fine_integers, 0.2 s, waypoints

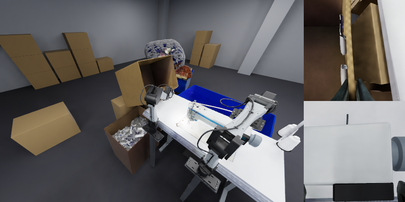R 277 -271 313, 49 0 -87, 1 -100 0, 98. L 367 423 156, 60 67 -43, -6 -50 -86, 9. Camera -417 -184 792, 56 57 -60, 71 -70 0
27748,-27137,31315,30370,122,8008,9820,36702,42328,15614,-20320,4528,-6409,890

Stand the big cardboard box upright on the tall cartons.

27743,-27130,31334,30370,124,8015,9820,38544,36635,19400,-20918,5530,-7582,37
